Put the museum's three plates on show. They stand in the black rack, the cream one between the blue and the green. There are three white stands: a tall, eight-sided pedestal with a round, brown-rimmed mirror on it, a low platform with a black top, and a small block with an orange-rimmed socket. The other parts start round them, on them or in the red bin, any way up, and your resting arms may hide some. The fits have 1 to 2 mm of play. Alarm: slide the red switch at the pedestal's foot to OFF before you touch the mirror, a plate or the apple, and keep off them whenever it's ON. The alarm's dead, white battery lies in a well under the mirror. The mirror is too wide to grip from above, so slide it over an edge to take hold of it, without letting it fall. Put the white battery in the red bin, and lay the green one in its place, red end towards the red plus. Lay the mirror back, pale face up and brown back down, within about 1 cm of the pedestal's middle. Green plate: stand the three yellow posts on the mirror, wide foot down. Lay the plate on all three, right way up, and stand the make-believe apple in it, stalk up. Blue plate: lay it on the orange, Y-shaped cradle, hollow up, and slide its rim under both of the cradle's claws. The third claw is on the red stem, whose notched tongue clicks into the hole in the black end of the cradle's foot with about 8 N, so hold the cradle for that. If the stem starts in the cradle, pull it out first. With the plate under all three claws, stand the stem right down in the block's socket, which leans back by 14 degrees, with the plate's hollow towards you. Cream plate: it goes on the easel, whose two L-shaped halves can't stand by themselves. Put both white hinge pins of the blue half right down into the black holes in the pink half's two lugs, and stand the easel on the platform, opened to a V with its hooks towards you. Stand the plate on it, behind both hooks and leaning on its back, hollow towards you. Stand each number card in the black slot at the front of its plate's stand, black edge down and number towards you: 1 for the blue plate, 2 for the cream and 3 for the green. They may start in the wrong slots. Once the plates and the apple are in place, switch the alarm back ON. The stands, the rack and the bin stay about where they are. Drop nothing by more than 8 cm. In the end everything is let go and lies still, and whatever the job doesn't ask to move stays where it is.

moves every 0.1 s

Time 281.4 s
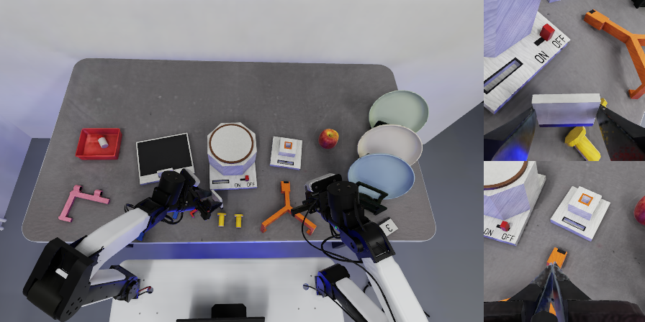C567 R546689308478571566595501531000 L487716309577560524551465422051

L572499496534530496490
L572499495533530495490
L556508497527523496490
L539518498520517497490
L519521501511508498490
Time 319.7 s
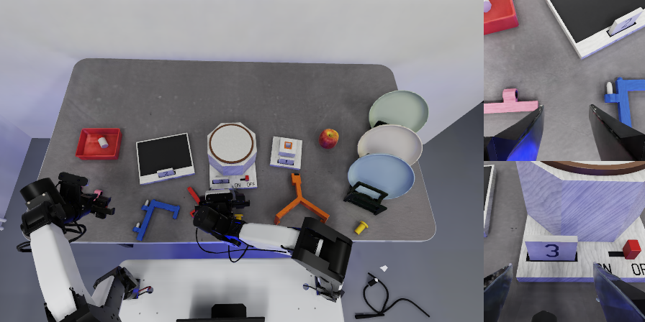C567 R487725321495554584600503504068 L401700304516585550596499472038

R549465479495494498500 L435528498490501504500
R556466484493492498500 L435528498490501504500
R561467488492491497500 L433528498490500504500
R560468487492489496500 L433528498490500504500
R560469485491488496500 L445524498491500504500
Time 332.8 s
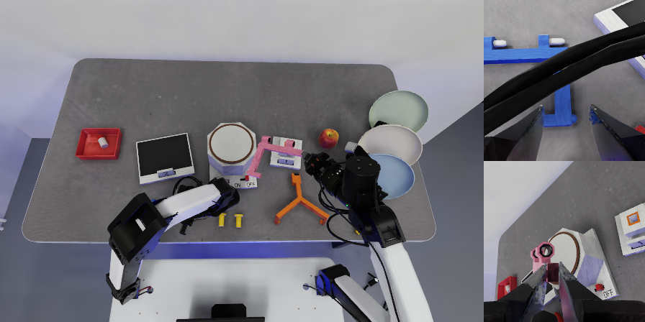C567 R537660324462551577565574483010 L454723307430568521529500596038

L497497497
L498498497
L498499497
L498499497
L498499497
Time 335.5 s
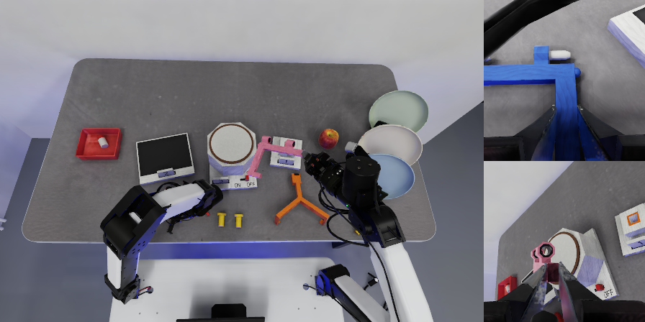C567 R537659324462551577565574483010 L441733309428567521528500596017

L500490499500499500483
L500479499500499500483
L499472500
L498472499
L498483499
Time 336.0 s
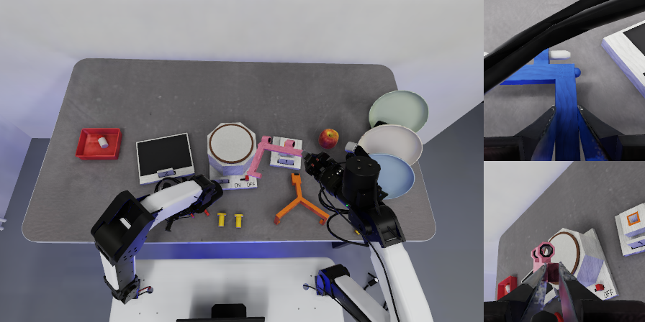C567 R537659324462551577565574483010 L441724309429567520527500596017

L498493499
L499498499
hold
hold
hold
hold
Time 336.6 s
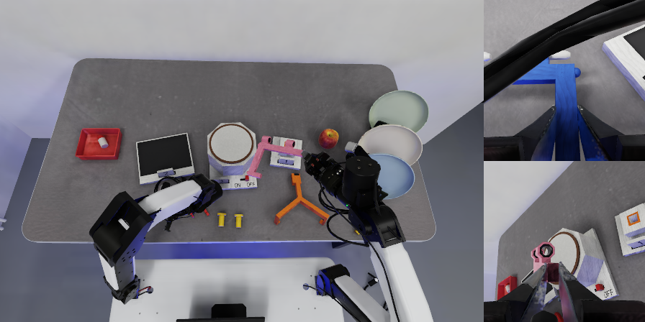C567 R537659324462551577565574483010 L441723309428567520527501596017

hold
hold
L500514500
L500528501
L500529501
L501522502
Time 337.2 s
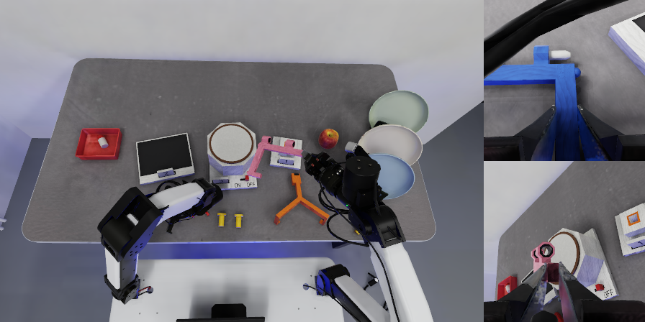C567 R537659324462551577565574483010 L441731309428567520527501596017

L501511502
L500506501
L500502501
hold
hold
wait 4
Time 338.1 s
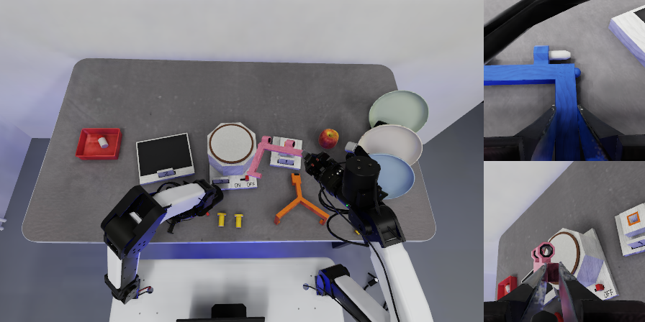C567 R537659324462551577565574483010 L441733309428567520527500596017

L499500500500501500518
L500500500500500500518
L500500500500500500515
hold
L510491496
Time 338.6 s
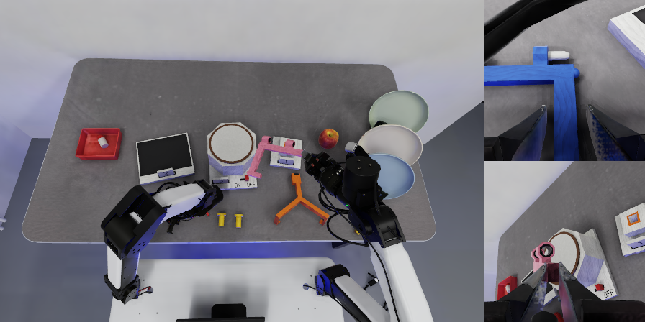C567 R537659324462551577565574483010 L442732309428566521528500596034

L520481493
L529468493499505498500
L530460494499510497500
L531449501499521494500
L530443507499530493500
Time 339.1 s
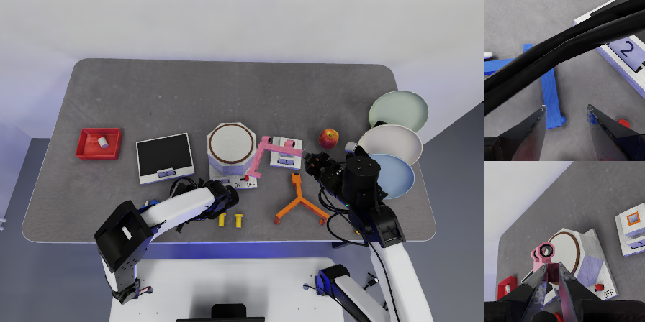C567 R537659324462551577565574483010 L456715309439571535546496589034

L532440511500536492500
L534441513500538492500
L539443512501540491500
L543445510501541489500
L548449507500542488500
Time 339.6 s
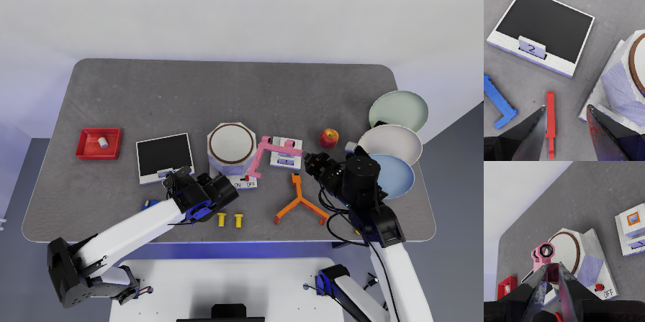C567 R537659324462551577565574483010 L472688313481577561586483548034

L552452507501543487500
L555458508502544487500
L556461510503544487500
L559467512504544486500
L561472513505544485500
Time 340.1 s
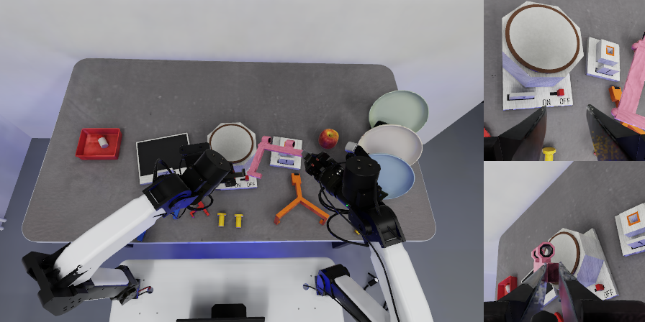C567 R537659324462551577565574483010 L494671318537574556592463488034

L555479512505538487500
L547482510505532488500
L528486506504519492500
L513490503503509495500
L506492501503503497500
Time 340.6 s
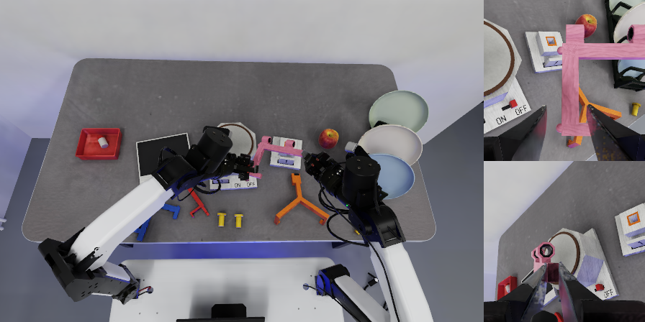C567 R537659324462551577565574483010 L507668321560568541579455458034

L504493502502502497500
L504493502502501497500
L504493502502501498500
L503494501
L502497501
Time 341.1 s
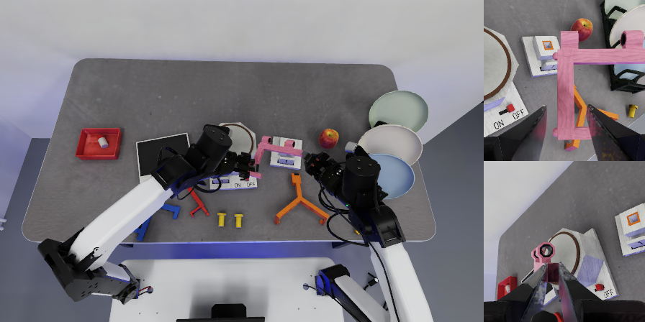C567 R537659324462551577565574483010 L507667322562567542578455457034

hold
hold
hold
hold
L506507503
L512514507501500500500
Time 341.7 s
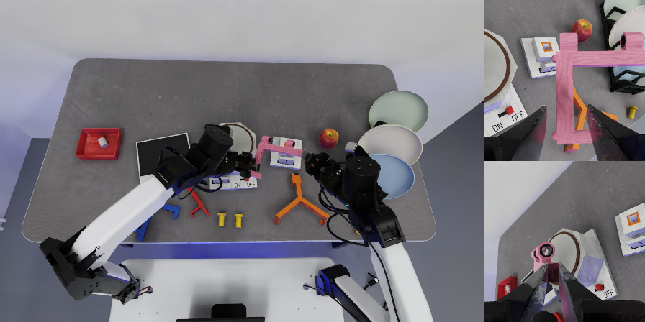C567 R537659324462551577565574483010 L508668323562566542578454456034

L514517510
L513515510502499500500
L511511509
L510510508
L506507506
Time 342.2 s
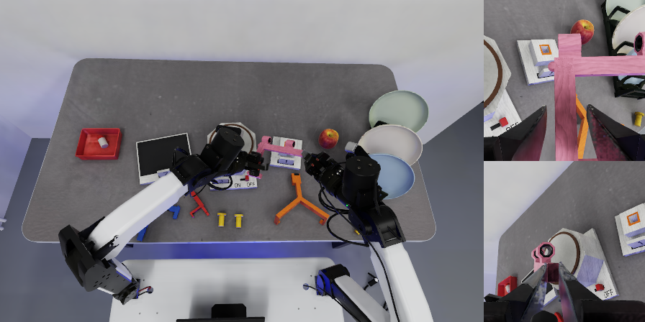C567 R537659324462551577565574483010 L514674327562566543578455456034

L502503503
hold
hold
hold
L499500501500499500465
L499500501500499500465
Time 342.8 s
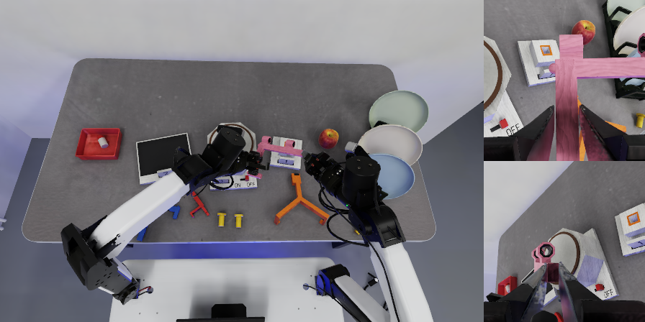C567 R537659324461551577565574483010 L514675327562566543578455456019

L500500500500500500479
L499500500500499500483
L499500500500499500483
L499500501500500500483
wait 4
R500500500500500500519
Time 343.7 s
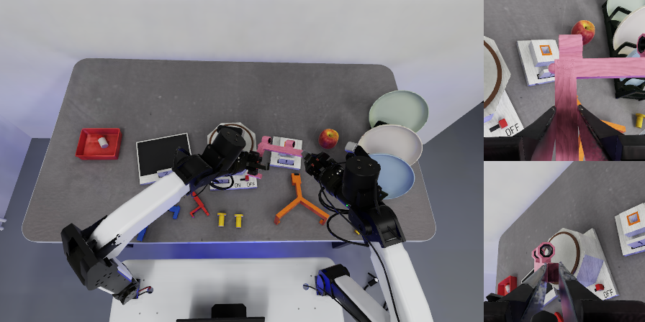C567 R537660324462551577565574483011 L514675327562565543578455456017

R500500500500501500519
R500500500500500500515
hold
hold
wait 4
R499501502505506502500
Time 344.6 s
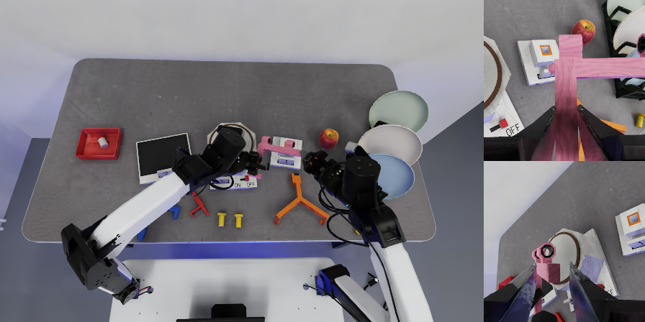C567 R537659324462550577564575483027 L514675327562566543578455456017

R497502503511511505500
R498502505514516507500
R500501506516518508500
R501499506516519508500
R501499506516519508500
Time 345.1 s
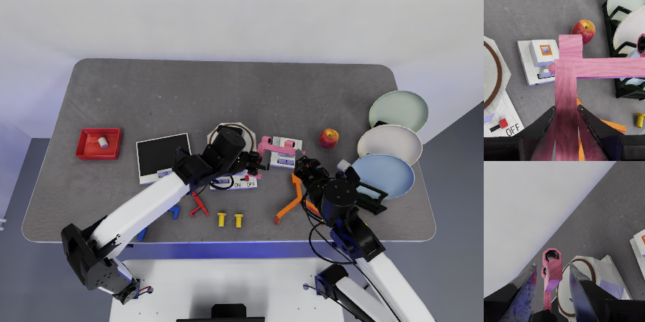C567 R535660327476529593554584488027 L514675327562566543578455456017

R502499505515518508500
R502500504515517508500
R503500503509511505500
R503500501504506503500
R503500500
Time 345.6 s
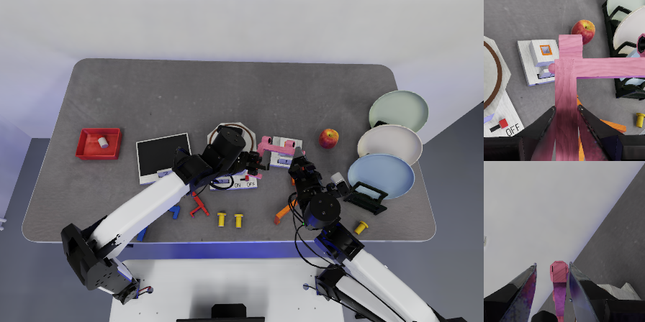C567 R535658329491512599544589493027 L514675327562566543578455456017

R501504500
R500505500
R500505499
R500505499
R501503500
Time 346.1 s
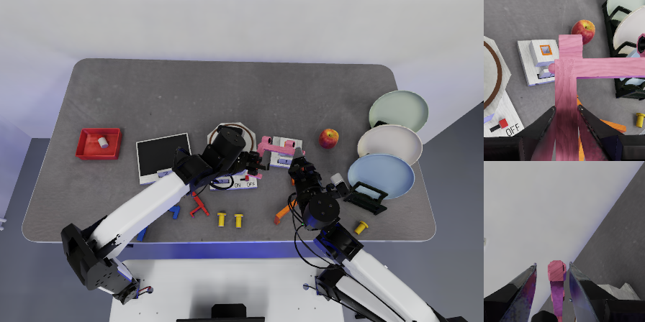C567 R535659329492512599544589493027 L514675327562566543578455456017

hold
hold
hold
hold
R500501500500500500472
R500502500500500500472
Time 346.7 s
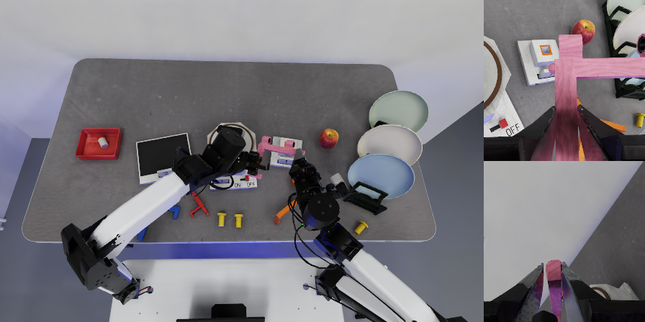C567 R535660329492513599544589492013 L514675327562566543578455456017

R500501500500499500485
R500499500500499500491
R500499500500500500491
R499499500500500500491
R500499500
L501500500500500500521
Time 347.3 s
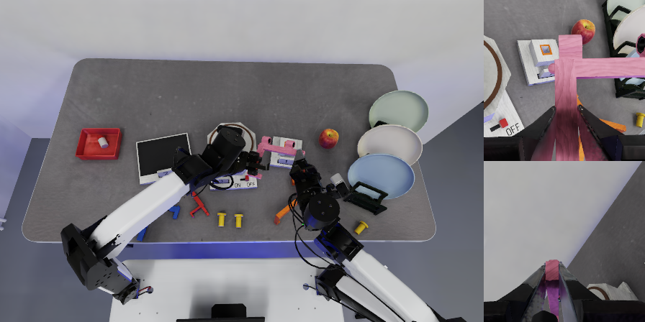C567 R535660329492513599545589492010 L514675327562566543578455456019

L501500500500500500521
L500500500500500500517
hold
L492491494
L483482488
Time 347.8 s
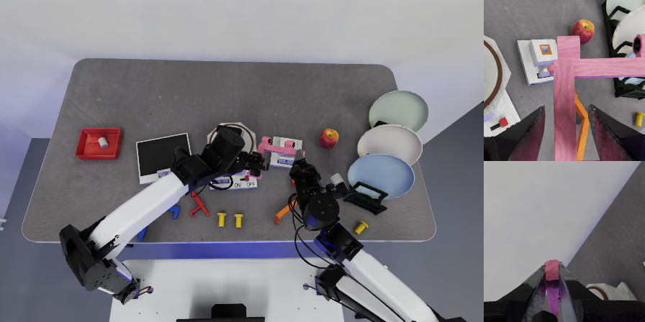C567 R535661329492513599545589492010 L513673326562565543577455455037

R511496495500503500491 L472479482500496502500
R521493490500507500491 L465483481499492503500
R534491485500512500491 L459512485497478508500
R542491482500514500491 L456535488496466511500
R537492483499513500491 L454549491496459513500
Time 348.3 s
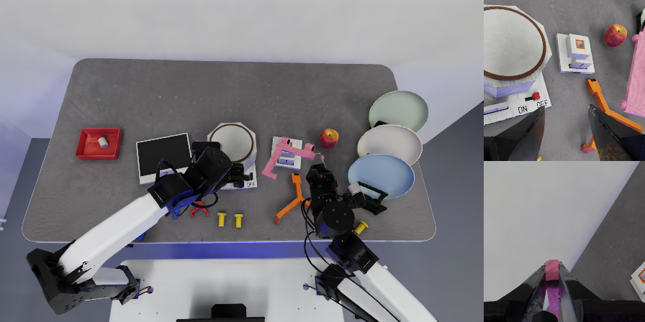C567 R548656325506512599543589487010 L498675317542571556590462480037

R529495487499510500491 L452547494497456513500
R515500493499505499491 L451543494498456512500
R506501497 L450544492498455513500
L449545490498456513500
L448545489499456514500
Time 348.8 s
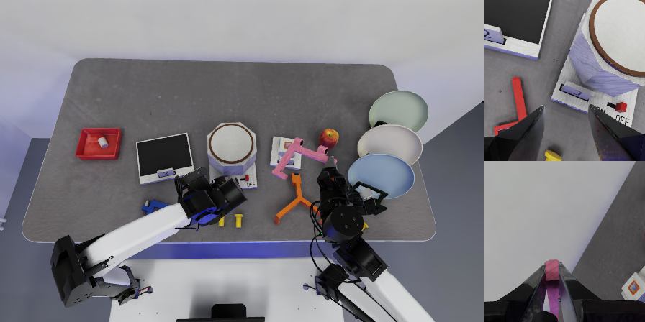C567 R554655323512513598542589483010 L480696313486578561589482543037

L448543488500456514500
L448542488500456514500
L448541487500457514500
L449540487500457514500
L457532487499464512500
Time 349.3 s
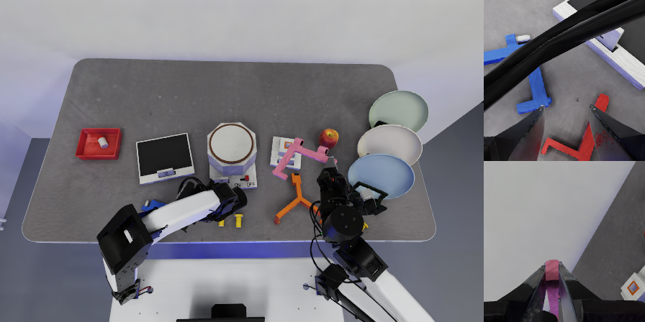C567 R554655323512513598542589483010 L461718309439572533546498589037

L465525487499470511500
L479511491500483507500
L488502494499493505500
L493496496499498503500
L494496495498499503500
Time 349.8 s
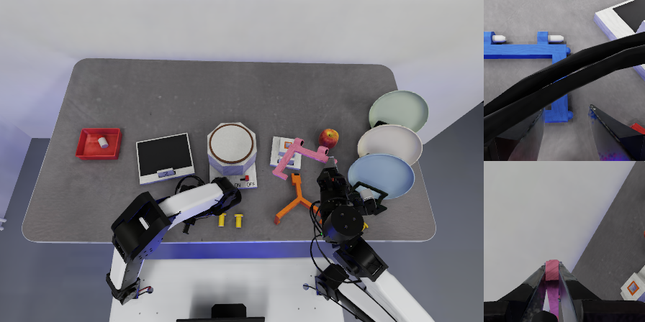C567 R554655323512513598542589483010 L455723307430568520527499596037

L494496495498500503500
L494496496498500504500
L495497497499500503500
L497498499
L498499500
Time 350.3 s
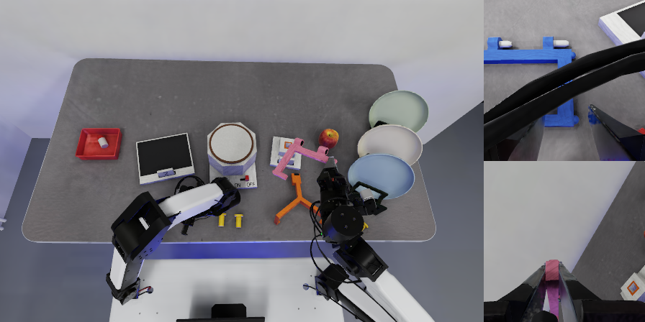C567 R554655323512513598542589483010 L454722306428567519526501596037

hold
hold
hold
hold
L491508502
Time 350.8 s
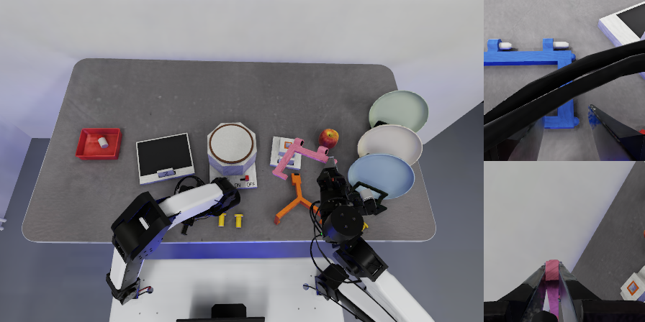C567 R554655323512513598542589483010 L453723306428566519527501596037

L482516504
L479521507
L481521510501502499500
L484519509
L485517509
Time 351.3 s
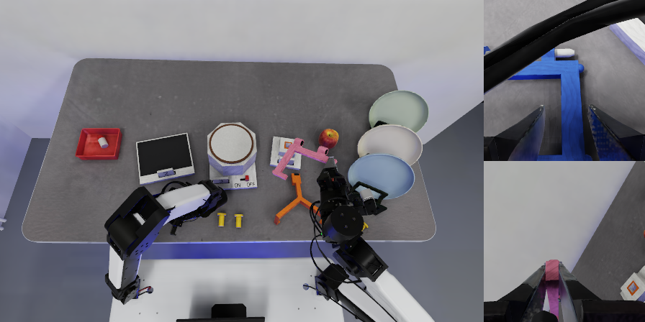C567 R554655323512513598542589483010 L443731308427566519527503596037

L492510506
L499504505
L502501503
L502501502
L502501502
L502501502
